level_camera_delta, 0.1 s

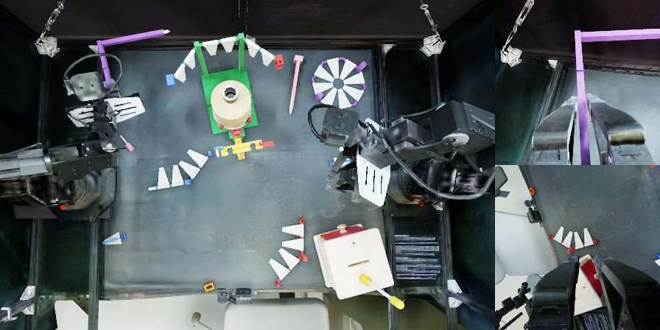R 167 528 16, -44 85 -29, 30 44 84, 15. L -319 673 255, -25 47 85, 97 6 25, 8. Camera 857, 2 100 9, 100 -2 0

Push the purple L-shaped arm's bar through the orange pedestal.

R494494498494503500501 L515479499503505500492
